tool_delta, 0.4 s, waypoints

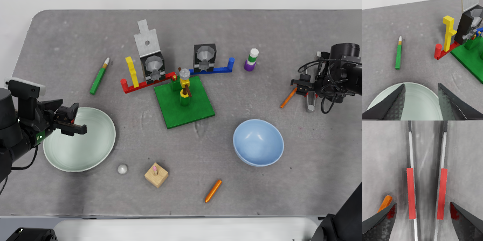R 410 690 461, 11 89 44, 97 1 -25, 57. L -243 495 294, 21 57 79, 97 0 -26, 33. Camera 713, 0 89 46, 100 0 0

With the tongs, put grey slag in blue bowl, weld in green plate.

R505503504499502501501 L500500500500500500501
